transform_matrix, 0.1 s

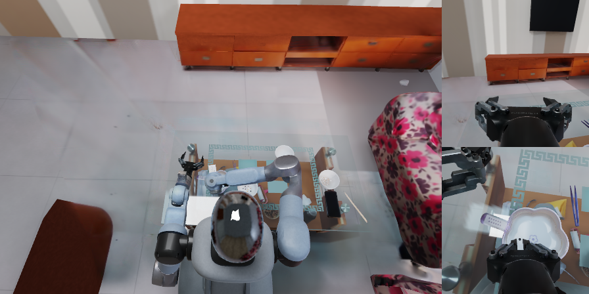R 397 92 16, 29 6 -96, 17 -98 0, 14. L 537 205 147, 95 -16 -28, -16 -99 0, 103. Camera -97 42 1384, 48 1 -88, 3 -100 1
right matrix: 0.941 0.175 0.290 0.397 0.166 -0.985 0.055 0.092 0.296 -0.004 -0.955 0.016; gripper: 0.014
left matrix: 0.273 -0.164 0.948 0.537 -0.050 -0.986 -0.157 0.205 0.961 -0.004 -0.278 0.147; gripper: 0.103

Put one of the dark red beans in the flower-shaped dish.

right matrix: 0.940 0.175 0.292 0.398 0.167 -0.984 0.054 0.092 0.297 -0.002 -0.955 0.016; gripper: 0.021
